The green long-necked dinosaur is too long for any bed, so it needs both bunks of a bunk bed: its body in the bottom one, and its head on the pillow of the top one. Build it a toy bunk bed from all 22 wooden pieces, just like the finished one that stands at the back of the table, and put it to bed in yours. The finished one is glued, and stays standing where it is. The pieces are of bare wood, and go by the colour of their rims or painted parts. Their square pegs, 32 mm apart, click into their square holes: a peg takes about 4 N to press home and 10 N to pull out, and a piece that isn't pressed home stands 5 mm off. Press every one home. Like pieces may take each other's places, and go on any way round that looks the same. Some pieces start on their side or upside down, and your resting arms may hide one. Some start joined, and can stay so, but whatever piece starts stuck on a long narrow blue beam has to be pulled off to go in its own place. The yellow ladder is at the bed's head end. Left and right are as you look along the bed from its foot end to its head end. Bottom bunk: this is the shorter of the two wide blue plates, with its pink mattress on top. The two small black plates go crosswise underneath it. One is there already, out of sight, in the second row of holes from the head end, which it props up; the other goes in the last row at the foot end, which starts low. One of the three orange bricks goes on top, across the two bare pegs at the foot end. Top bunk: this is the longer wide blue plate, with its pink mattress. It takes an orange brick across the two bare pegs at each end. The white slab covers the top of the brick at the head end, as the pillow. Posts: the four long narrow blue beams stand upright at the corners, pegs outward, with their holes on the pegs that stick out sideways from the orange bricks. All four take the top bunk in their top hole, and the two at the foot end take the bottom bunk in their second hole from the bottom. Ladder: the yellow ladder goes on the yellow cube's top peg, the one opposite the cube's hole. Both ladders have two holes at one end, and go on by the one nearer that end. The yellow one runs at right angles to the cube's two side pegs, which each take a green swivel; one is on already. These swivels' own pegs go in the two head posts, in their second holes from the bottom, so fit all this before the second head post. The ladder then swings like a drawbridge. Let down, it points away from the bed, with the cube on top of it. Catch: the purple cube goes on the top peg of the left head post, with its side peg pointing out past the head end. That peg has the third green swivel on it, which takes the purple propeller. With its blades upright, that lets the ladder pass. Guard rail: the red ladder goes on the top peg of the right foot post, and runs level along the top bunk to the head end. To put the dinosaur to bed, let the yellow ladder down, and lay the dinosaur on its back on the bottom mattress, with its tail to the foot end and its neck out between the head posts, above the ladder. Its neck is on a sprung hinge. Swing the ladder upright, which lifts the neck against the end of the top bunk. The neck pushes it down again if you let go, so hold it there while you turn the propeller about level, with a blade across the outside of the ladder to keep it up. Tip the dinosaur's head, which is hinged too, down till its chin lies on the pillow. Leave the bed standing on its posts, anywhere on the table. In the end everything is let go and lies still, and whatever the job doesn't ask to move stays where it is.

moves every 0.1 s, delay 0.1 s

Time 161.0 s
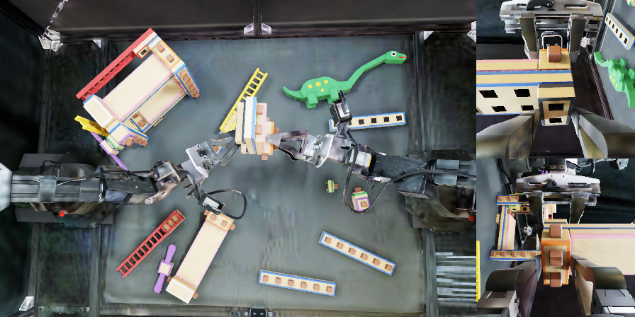C584 R509658276404503529497400502031 L497660279588502547502400501031

R493494489501496501490 L508494481502505496490
R493495489501496501490 L507494481503505498490
R493495489501496501490 L507493482502505499490
R495495492500497501490 L505494487502504500490
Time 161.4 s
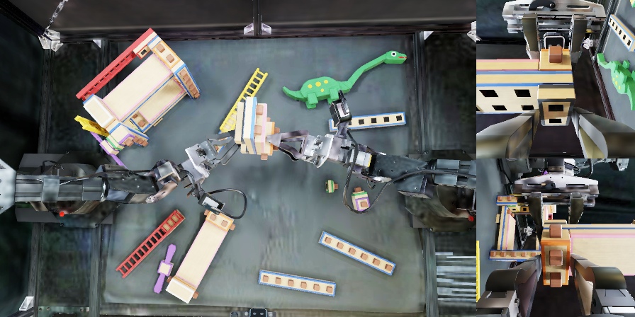C584 R509658276404504528497400501031 L497660279588500547500400501031

R497496495500498501490 L503494491501503500490
R498496497 L502494493501502499490
R498496497 L502494494
R499497499500500501490 L501495496
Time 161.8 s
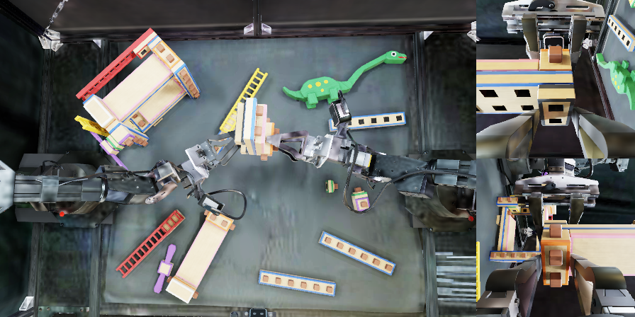C584 R509658275404504527497400501031 L497660278588501547500400501031

R500497501 L499496499501501499490
R501498503 L498497502501500499490
R502499504499502501490 L497497504501499499490
R502498504 L496497504
R502498504 L497497503
R502498504 L497498503
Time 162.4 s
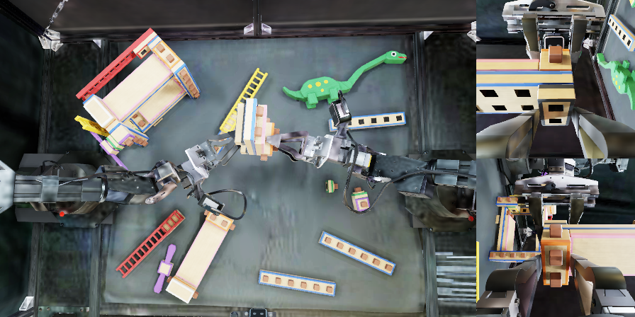C584 R509658275404503528497400501031 L497660278588500547500400500031

R502498505 L497497503
R502498504 L497498502
R502498504 L497498502
R502499504 L497498503
R501499504 L497498502
R501500504 L497499503
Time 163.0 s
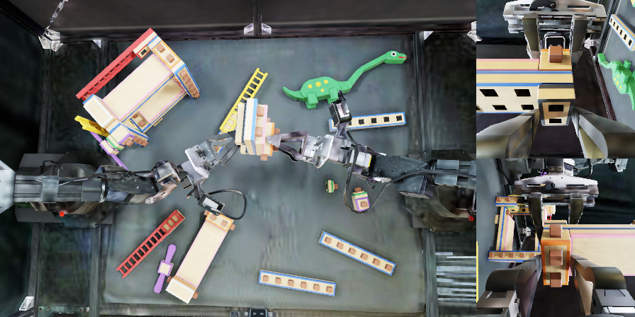C584 R509658275404503528497400501031 L497660279588500547500400500031

R501500504 L497499503
R501500503 L497499502
R501500503 L497499503
R501499502 L499499502
R500499501 L500498501
R500499502 L500499501500500500524
